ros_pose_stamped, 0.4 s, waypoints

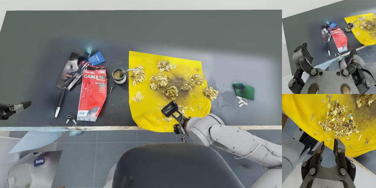R 298 -142 37, 22 19 -96, 64 -77 0, 30. L 358 452 308, 77 -31 -56, -37 -93 2, 121. Camera 185 32 847, 31 0 -95, 0 -100 0
right_pose: {position: {x: 0.2982, y: -0.1417, z: 0.0373}, orientation: {x: -0.931, y: -0.334, z: -0.139, w: 0.052}}
right_gripper: {position: 0.0301}
left_pose: {position: {x: 0.3581, y: 0.4521, z: 0.3078}, orientation: {x: 0.868, y: -0.161, z: 0.459, w: 0.096}}
left_gripper: {position: 0.1206}

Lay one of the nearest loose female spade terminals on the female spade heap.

right_pose: {position: {x: 0.2960, y: -0.1379, z: 0.0238}, orientation: {x: -0.929, y: -0.347, z: -0.123, w: 0.044}}
right_gripper: {position: 0.0298}
